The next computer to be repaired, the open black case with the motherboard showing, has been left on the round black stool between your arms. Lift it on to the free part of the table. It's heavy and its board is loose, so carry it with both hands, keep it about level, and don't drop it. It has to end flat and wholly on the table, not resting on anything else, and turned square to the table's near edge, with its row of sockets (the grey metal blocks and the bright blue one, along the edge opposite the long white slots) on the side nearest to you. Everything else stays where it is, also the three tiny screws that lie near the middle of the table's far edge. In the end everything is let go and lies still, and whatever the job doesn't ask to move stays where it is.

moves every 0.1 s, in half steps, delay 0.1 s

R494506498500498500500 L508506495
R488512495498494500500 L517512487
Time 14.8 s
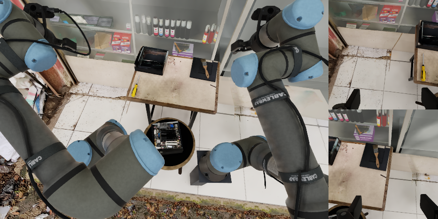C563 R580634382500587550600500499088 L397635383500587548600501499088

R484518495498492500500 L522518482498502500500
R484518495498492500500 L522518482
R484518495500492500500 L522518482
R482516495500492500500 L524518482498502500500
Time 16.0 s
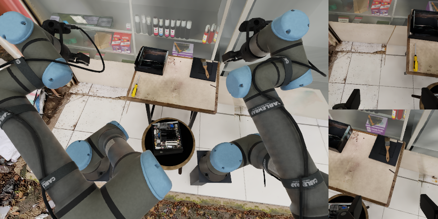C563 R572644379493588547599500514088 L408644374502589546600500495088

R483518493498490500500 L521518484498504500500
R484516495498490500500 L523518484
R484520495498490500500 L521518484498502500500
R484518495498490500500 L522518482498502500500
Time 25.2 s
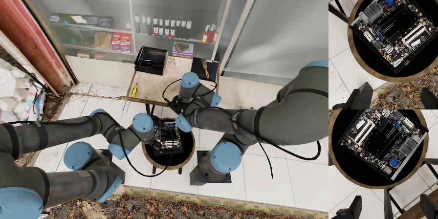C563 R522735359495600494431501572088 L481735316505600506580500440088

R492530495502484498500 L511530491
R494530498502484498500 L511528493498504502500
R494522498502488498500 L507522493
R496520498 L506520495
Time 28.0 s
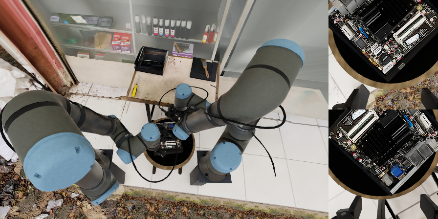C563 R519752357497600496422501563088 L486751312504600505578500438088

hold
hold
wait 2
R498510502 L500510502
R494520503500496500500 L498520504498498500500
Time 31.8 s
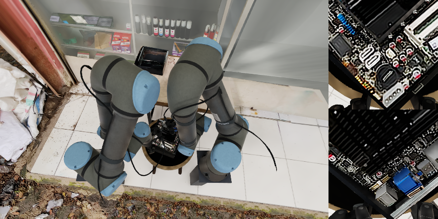C563 R528775350510599504460500591058 L476775324507600503541500409059

R508498475503526490500 L488500525502526498500
R508498479503524492500 L490500523500524498500
R506498476503524492500 L490500523500522498500
R504498474501526492500 L490500525500526498500
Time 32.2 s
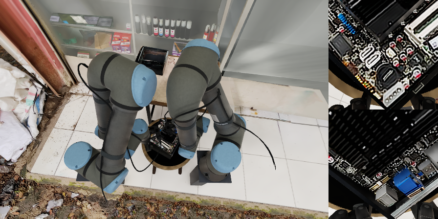C563 R529775346516599504474500597058 L474775328508600502526500404059

R504498474501524492500 L490498525500524498500
R500498474500524494500 L494500526500524498500
R500498472500526494500 L494498528500526498500
R500498474500524494500 L496500526500524498500
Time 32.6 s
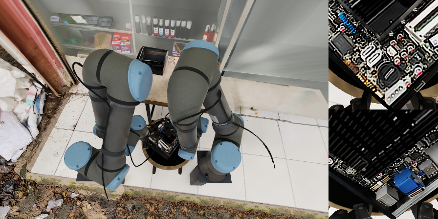C563 R530775341521598502490501599058 L472775332509600501511500401059

R498498476500524494500 L496498528500524500500
R496500474500526494500 L498498528500526500500
R496500474500524496500 L498498528502526498500
R494500471498524496500 L500498528500524498500
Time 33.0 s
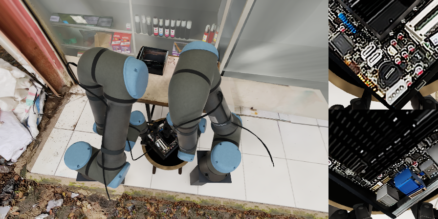C563 R531775336525597498506500600058 L471775336509600499494500400059

R492498471498526498500 L504500528500526498500
R492498471498526498500 L502498528500524500500
R490498473500526500500 L504498526500526498500
R490500471500526500500 L506498529500526498500
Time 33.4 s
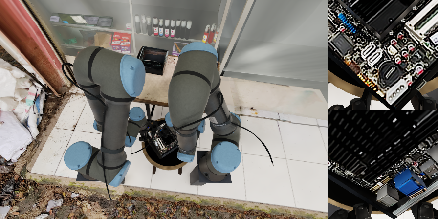C563 R530775331527596493522501598058 L471775341510600497479500402059

R488500473500526500500 L508498529500526498500
R488500475500522500500 L508498525502522500500
R488500479500520500500 L508498523500520500500
R488500479500520500500 L508498521500520500500
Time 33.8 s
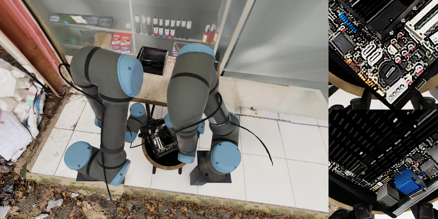C563 R529775327526596489536501593058 L472775345509599496464500407059

R489500483500518502500 L508498519500518498500
R489500483500516502500 L509498517502516498500
R489500485500514502500 L509500515500516498500
R491500485500514500500 L509500513500514500500
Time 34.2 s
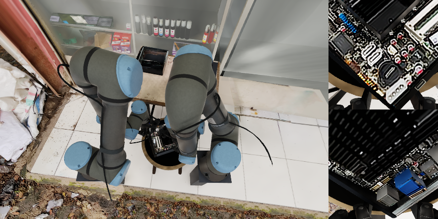C563 R527775323524596487547501588058 L473775348509599495454500411059

R491500487500512500500 L509500513500514500500
R491500489500512500500 L509498513500512500500
R491500489500510502500 L507498511500510498500
R493500491500508502500 L505498506500508498500
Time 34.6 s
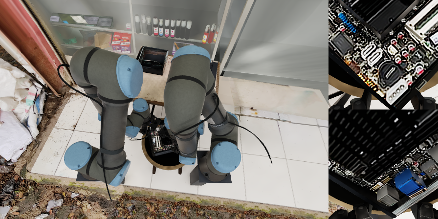C563 R526775321523596485553500584058 L474775350508599494447499415059

R493500493500506502500 L505498506500508498500
R492500495500506500500 L505498506500508500500
R493500493500508500500 L505498506500506500500
R493500493500508500500 L505498506500506500500
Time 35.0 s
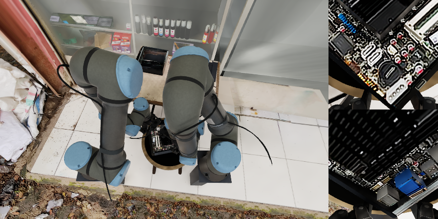C563 R525775320522596484557500582058 L475775352508599494443500418059

R493500493500506500500 L505498506
R494500496500504500500 L505498506500506498500
R494500496500504500500 L506498504500506498500
R492500495500506502500 L506500504500506498500
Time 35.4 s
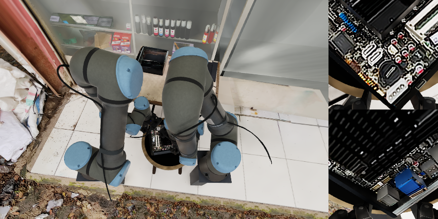C563 R525775319522596483560500580058 L475775352508599493440500420059

R492500495500506502500 L505500506500506500500
R492500495 L504500504
R494500496500504500500 L504500504500506500500
R492500495500506500500 L504498504
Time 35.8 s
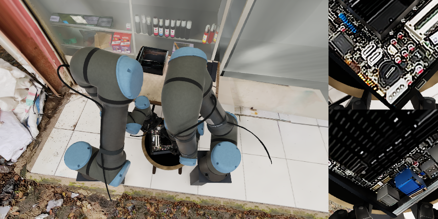C563 R524775318521596482563500578058 L476775353508599493437500422059

R494500496500506500500 L506498504500506500500
R494500496500506502500 L506498502500506500500
R494500498 L504500502
R496500498
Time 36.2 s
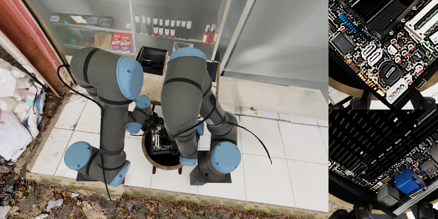C563 R523775317521596482565500576058 L476775354507599493435499424059

hold
hold
hold
hold
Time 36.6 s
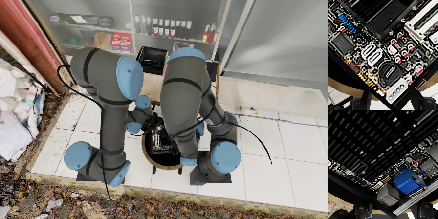C563 R523775317520596481566501575058 L476775354507599493435500424059

R498498500500500500529 L500498502500500498529
R500496500500500500530 L500496502500500498529
R496484500500498500529 L500484502500500500529
R496474502500498500516 L500474502500500502517
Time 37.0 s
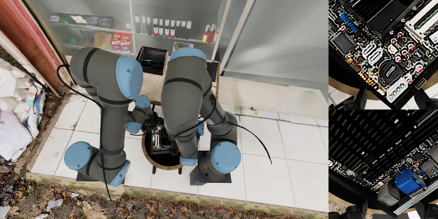C563 R523774317520596481566501575078 L476775354508599493434500424077

R492468501 L500466504500500502505
R494472503 L500470504
R494472503 L500470502500498500500
R494470503 L498470502
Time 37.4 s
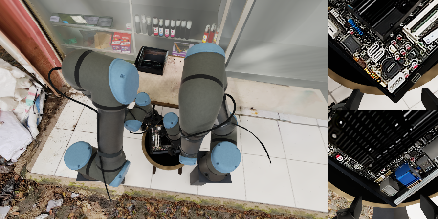C563 R522769317520596481565501576088 L477769355508599493435500424088

R494468505500498500500 L498466502500496500500
R496472504 L498472502
R499472508500492500500 L496472496500492500500
R501472510500488500500 L493472493500488500500
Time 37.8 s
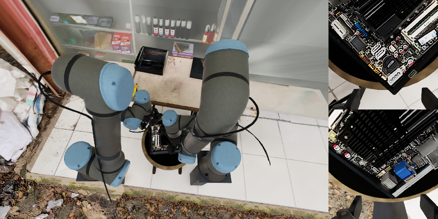C563 R521764318521596482564501577088 L476764355508599493436500423088

R501470514500484500500 L491468491500484500500
R501474512500486500500 L491474493500486500500
R507480517500482500500 L489480485500480500500
R510482521500476500500 L486484481500476500500
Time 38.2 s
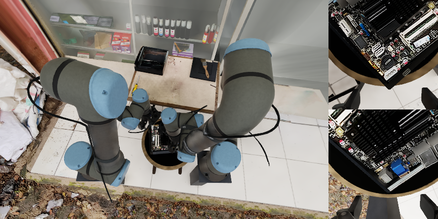C563 R521759320523596483557501582088 L475759354509599494443500418088

R512484525500472500500 L484482475500470500500
R507488517500480500500 L489488485500482500500
R506492519500480500500 L489490483500480500500
R508494523502476500500 L488494479500476500500
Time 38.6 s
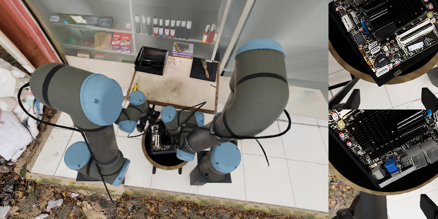C563 R523756323525596487545501590088 L473757350510599495456500410088

R510492527502470502500 L486492473500470500500
R510494527500470502500 L488494473500470500500
R510494527500470502500 L488494471500470502500
R508496529500472500500 L490496471500470502500
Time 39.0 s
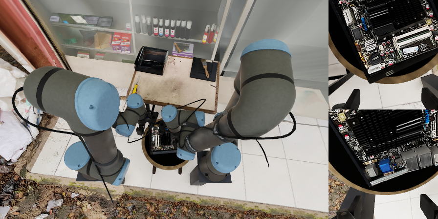C563 R525755328526596492528501596088 L471756346511599497472500404088

R506496529502472502500 L490496471502470502500
R506498529500470504500 L493496469502470500500
R506498527501470506500 L494496469502470500500
R504498528500470506500 L496498470500472502500
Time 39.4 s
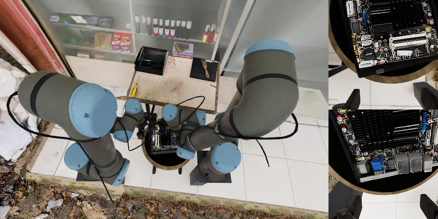C563 R526755333525597497510501600088 L470755340510599499491500400088

R502498528501470508500 L498498470500470502500
R500498528499472508500 L496498472500472502500
R500500526499472510500 L498498472500472502500
R498500528499472510500 L500500470500472502500
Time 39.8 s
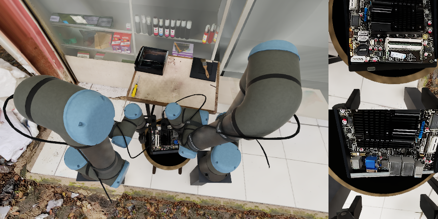C563 R526754338521598501491501600088 L470755335510600501509500400088

R498500526499472508500 L502500470500472502500
R498500526499472508500 L504500470500472502500
R496500528497472510500 L504498470500470502500
R496500526497474510500 L506498472500472502500
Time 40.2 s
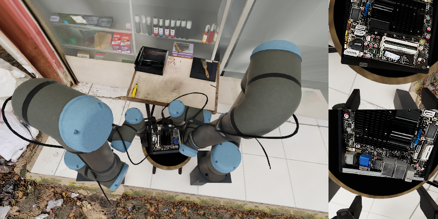C563 R525754343514599503474501596088 L471755330508600502526500404088

R494500526495474510500 L506498472500472502500
R490500525495472510500 L508500473500472502500
R490500523495472510500 L508500475500474502500
R490500519497474508500 L508500477500476502500
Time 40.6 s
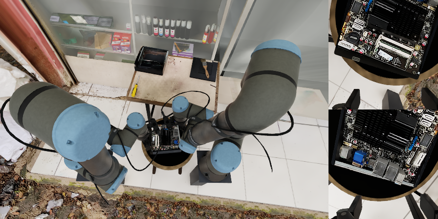C563 R523754347507600502457501590088 L472754325507600503543500410088

R490500519496476506500 L510500479500478502500
R490500519496478506500 L510500479500476502500
R493500517496482506500 L509500483500480502500
R493500513498484506500 L507500485498482502500
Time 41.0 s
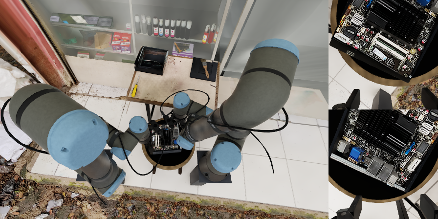C563 R521754351503600501444501583088 L474754321506600504556500417088

R491500511498484504500 L507500487498484502500
R491500511498484504500 L507500487500484502500
R493502509498486502500 L509500489500486500500
R495502510498488502500 L507500489500488500500
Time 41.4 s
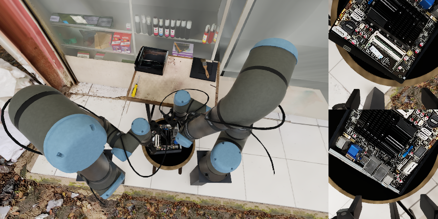C563 R520754353500600499436501577088 L476754319505600504564500423088

R495500508498488502500 L507500493500490500500
R497500508498492502500 L505500492500492502500
R496500506498492502500 L502500494500492502500
R496502506498494502500 L502500494500492502500
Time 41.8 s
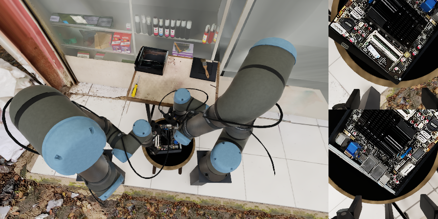C563 R519754354499600498431501572088 L477754317505600504569500428088

R496500504498492502500 L504500494500492500500
R498500504500494500500 L504500494500494500500
R498500504500494500500 L502502494500494500500
R498500504500494500500 L502500494500494500500
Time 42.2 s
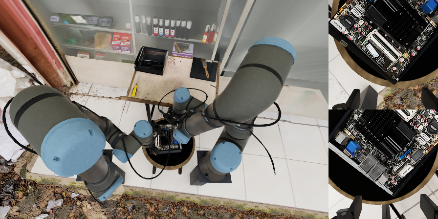C563 R518754355498600497428501569088 L478754316504600504572500431088

R498500504498494502500 L502500496500494502500
R498500504498494500500 L502500496500494502500
R498502504498494500500 L502500496
R498502504 L502500496500494500500
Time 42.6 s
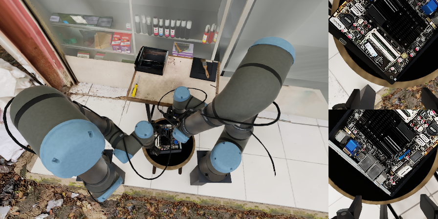C563 R517754356498600496426501567088 L479754315504600504575500433088

R498500504500494500500 L504500496
R498500504 L502500496500494500500
R498500504500494502500 L502500496500496500500
R498500504500494502500 L502500496500494500500
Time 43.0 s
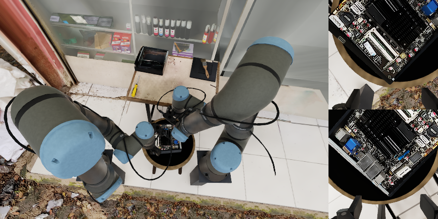C563 R517754356498600496423501564088 L480755315504600504577500436088

R498500504 L504500496
hold
hold
hold
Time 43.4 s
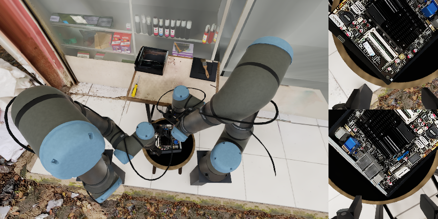C563 R516754357497600496422500562088 L480754314504600504578500437088

hold
R502512500 L498512498
R504524502 L498524498
R506532502 L500532498
R506532502 L500532500
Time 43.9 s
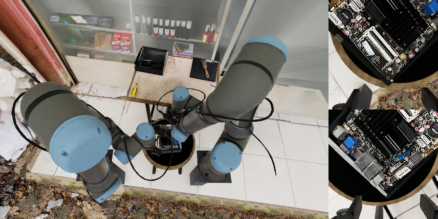C563 R516757357497600496422500562088 L480757314504600504578500437088

R504532500 L500532500
R504532500 L498532500
R504532502 L498532500
R506532502 L498532500
